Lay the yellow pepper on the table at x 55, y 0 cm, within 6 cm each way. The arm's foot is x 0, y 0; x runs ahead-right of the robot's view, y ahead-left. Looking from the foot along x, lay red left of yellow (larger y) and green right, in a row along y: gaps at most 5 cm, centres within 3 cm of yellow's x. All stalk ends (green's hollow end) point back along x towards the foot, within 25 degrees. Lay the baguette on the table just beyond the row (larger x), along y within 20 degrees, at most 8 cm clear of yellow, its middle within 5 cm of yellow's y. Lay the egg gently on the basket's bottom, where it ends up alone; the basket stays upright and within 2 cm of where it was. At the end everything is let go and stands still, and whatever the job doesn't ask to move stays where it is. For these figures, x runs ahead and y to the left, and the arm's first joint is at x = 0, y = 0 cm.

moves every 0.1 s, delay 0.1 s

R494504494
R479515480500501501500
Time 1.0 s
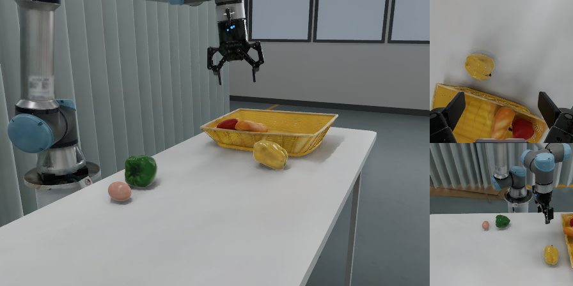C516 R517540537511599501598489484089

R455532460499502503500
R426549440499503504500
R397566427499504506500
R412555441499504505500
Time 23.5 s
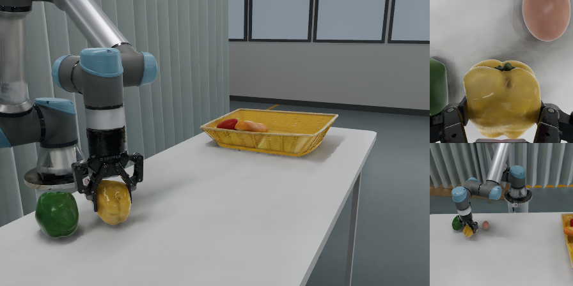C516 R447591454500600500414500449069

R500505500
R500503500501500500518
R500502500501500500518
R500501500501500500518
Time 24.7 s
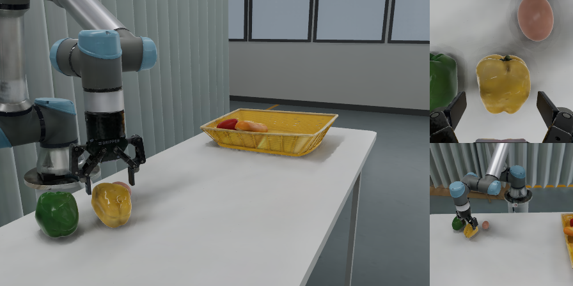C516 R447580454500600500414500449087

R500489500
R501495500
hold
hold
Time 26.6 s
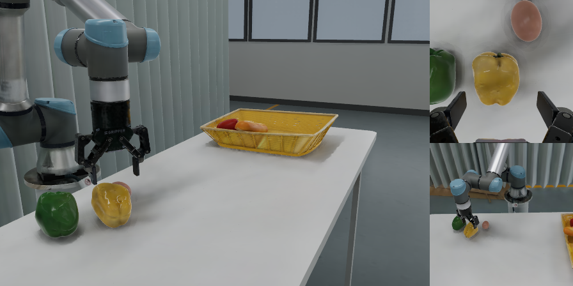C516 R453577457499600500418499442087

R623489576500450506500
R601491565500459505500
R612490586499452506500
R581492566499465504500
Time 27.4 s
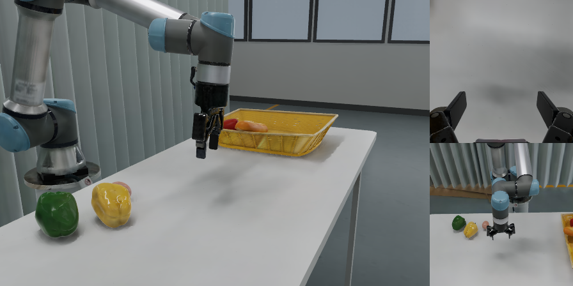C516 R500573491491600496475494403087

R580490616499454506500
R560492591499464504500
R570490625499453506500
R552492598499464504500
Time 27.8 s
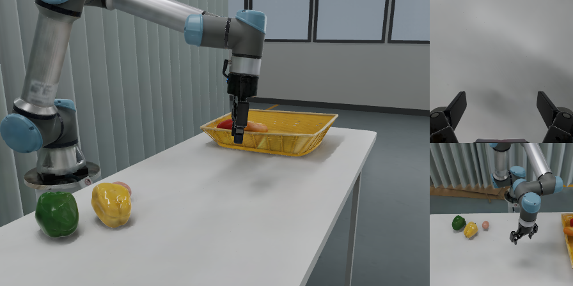C516 R518571515489599492510493401087

R557491631499454506500
R541493603499465505500
R542491633498456506500
R529493603498467504500
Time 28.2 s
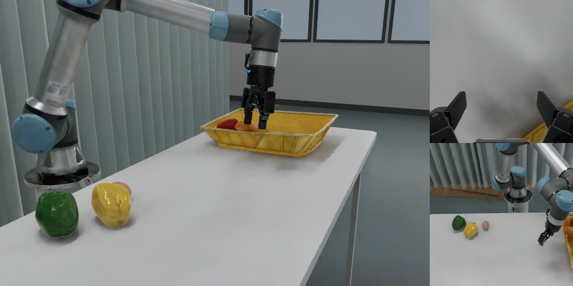C516 R531569543488598487543494410087

R528491628498459505500
R519493598498469504500
R516492619498463505500
R510491629497460505500
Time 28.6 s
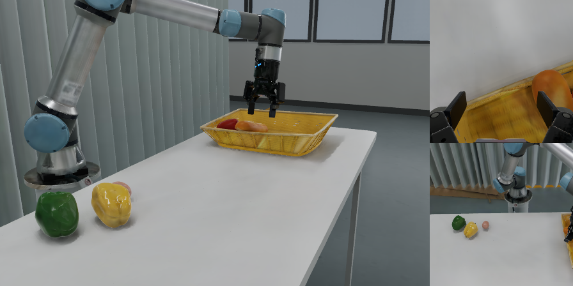C516 R537568570488598482568495427087

R506493605498467504500
R501493605498467504500
R497494593498471504500
R496495576498477503500
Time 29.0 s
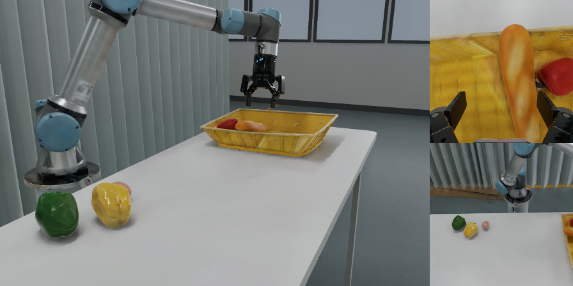C516 R539566597491597477586497450087

R497496553499484502500
R498497533499490501500
R499498517500495501500
R500499509
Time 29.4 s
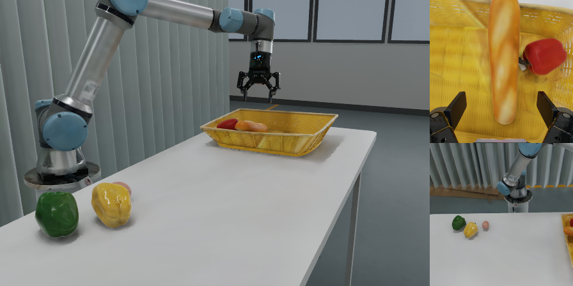C516 R538565609492596475592498461087

R501499504
R501499503
hold
hold
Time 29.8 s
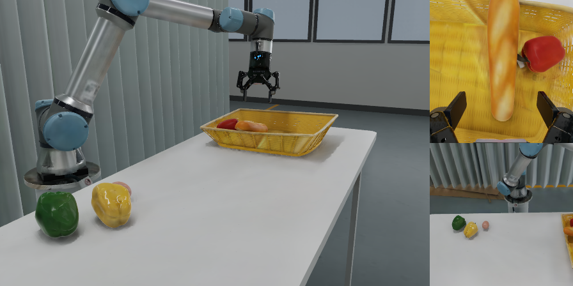C516 R538565610492596475593498462087

hold
hold
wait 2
R499506497500500500489
R499512496500500500489
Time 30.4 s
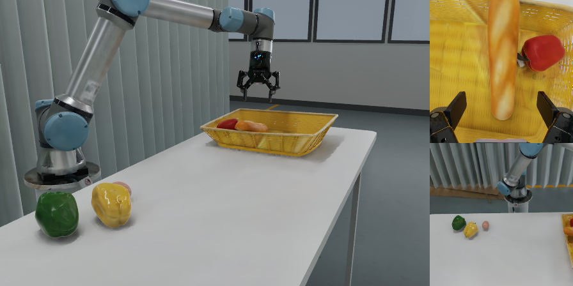C516 R538565610492597475593498462087

R498518494500500500489
R498522493
R498523492
R498524492
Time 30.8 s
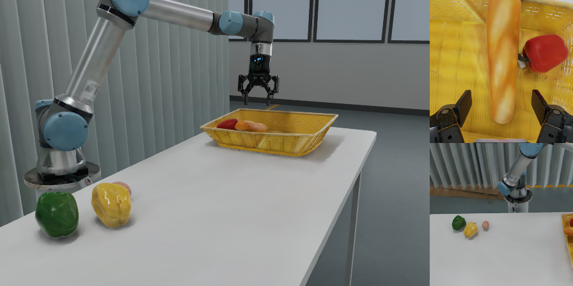C516 R538569609492597475593498462076

R498525492
R498519494
R498520494
R498520494
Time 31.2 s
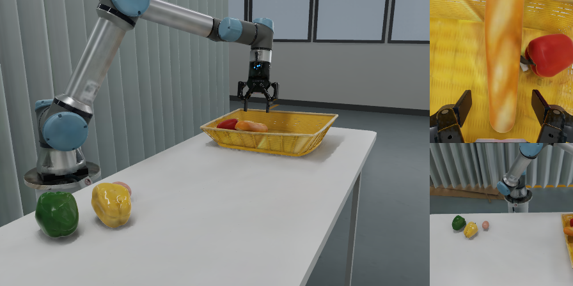C516 R538574608492597475593498462076

R498522493
R498523493
R498524492
R498525492
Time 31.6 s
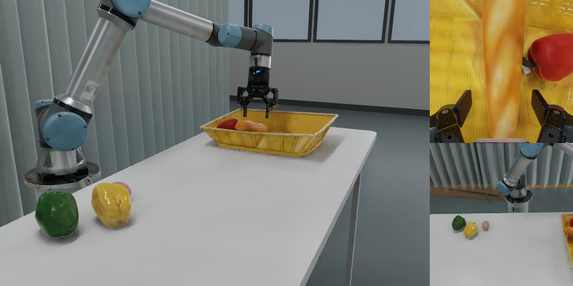C516 R537579607492597475593498462076

R498525492
R499519494
R499517494
R499516494
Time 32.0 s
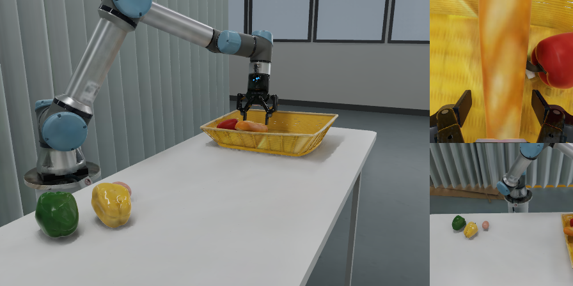C516 R537584605492597475593498462076

R499513495
R499512496
R499508497500501500460
R499506497500501500460
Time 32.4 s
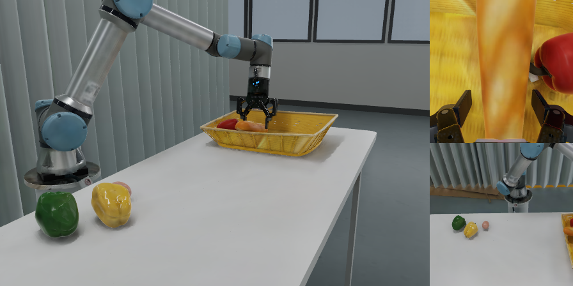C516 R537587605492597475593498462076

R499504498500501500460
R499503498
R499502498500500500460
R499501498500500500460
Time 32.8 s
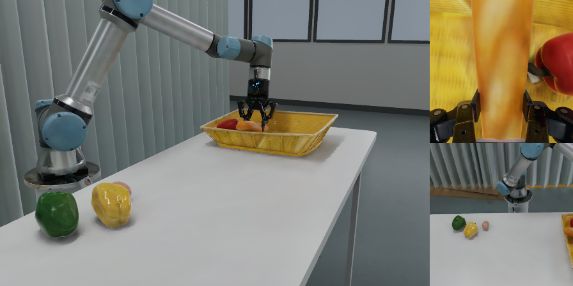C516 R537588605492597476592498462047

R499482498499500500460
R499463499499500500460
R500444499500500500460
R501430500
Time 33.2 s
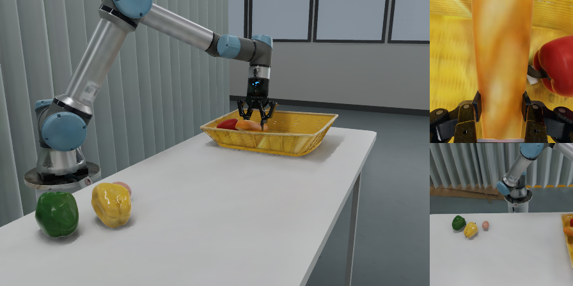C516 R536584604491596475592498462047

R501424501
R501421500
R500420500
R500419500
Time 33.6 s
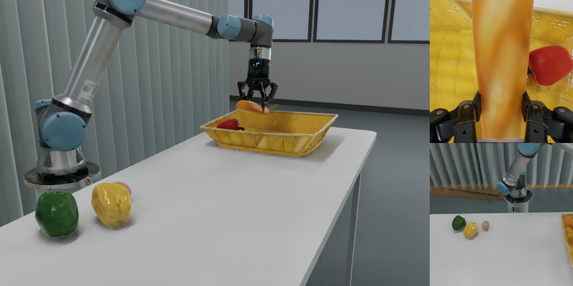C516 R537566604491597475592498462047

R500438500
R500456500
R500474500
R500485500
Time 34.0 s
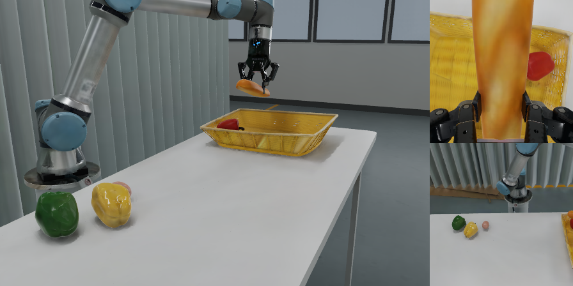C516 R537553604491597475592498462047

R500492500
R500494500
R500496500
R500498500
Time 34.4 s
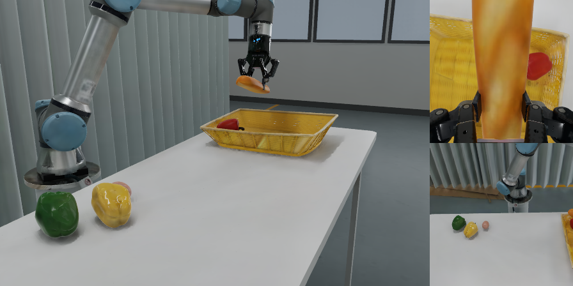C516 R537551604492597475592498462047

hold
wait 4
R502503494
R506507477500502501490
R511513450502505501490
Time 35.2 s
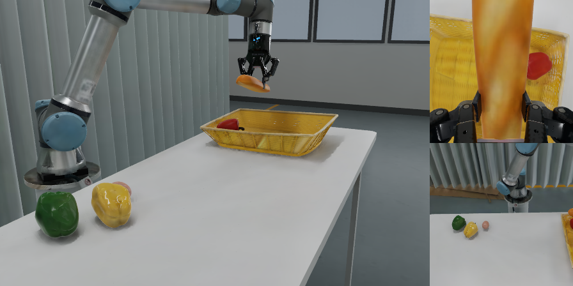C516 R537551603492597476592498462047

R516520416503509501490
R518529381505512501490
R514525398504510501490
R510530373506513501490
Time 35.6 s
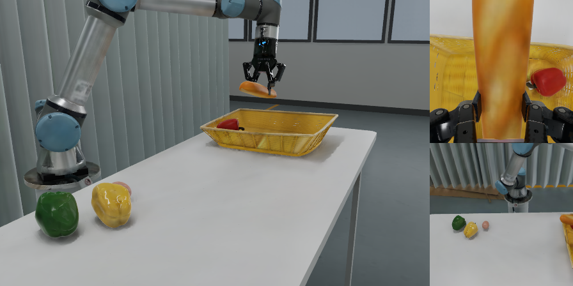C516 R541555583490597479589500455047

R501535348507515501490
R498530374506512500490
R486535346507515500490
R486527385505511499490
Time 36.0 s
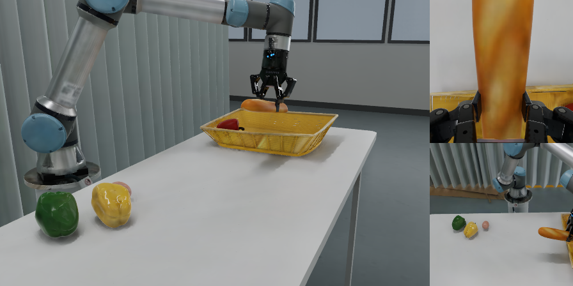C516 R541562551488598486584502446047

R472533356506514499490
R475526390504511499490
R458533359505514498490
R464526392504511498490
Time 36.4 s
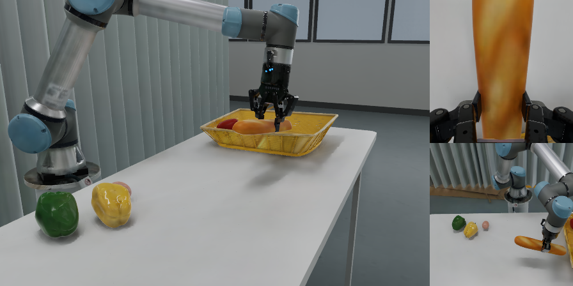C516 R535569520488599491578504437047

R444532363505514497490
R454525395504510498490
R431531370504513497490
R444525402503510497490
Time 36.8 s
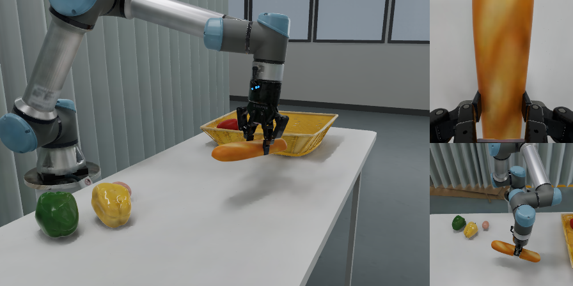C516 R523575490490599496571505430047

R422530382504513496490
R438524411503510497490
R417528396503512496490
R435522422502509497490
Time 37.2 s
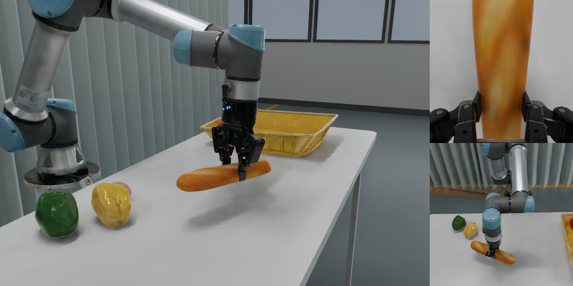C516 R507581465493600499564504423047

R417525412502511496490
R406526410502511496490
R423522428502509497490
R419522432501509497490
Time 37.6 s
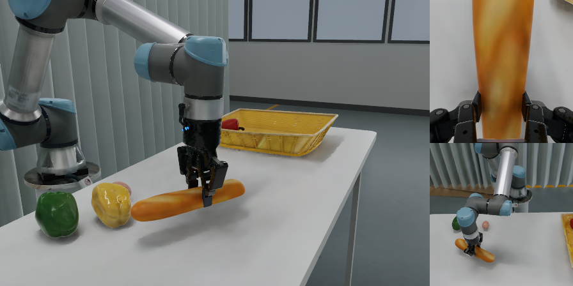C516 R487587444496600501557503418047

R427519443501508497490
R439516455501507497490
R457512469501505498490
R473508482501503499490
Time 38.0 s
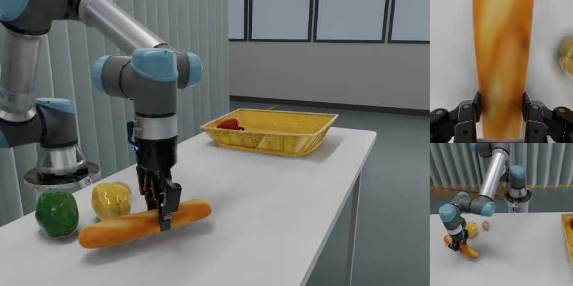C516 R470591431499600502552502415047

R486505491
R493503496
R496503498
R498502499
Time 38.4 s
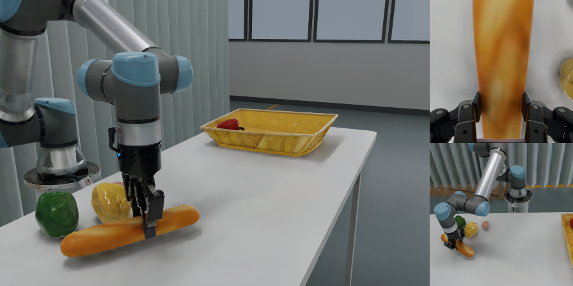C516 R467591429499600503551502414047

R499502500
hold
hold
hold
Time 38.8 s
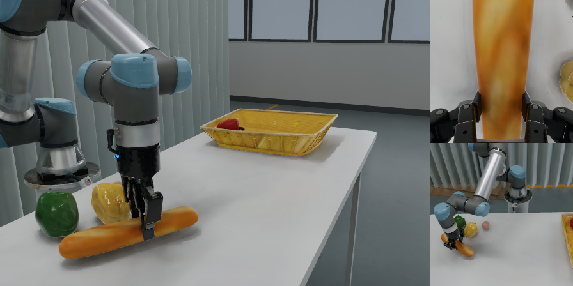C516 R466592429499600503551503414047

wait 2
R501502500
R501505500
R501508500
R501510500
R500509501
R500507501
R500505501
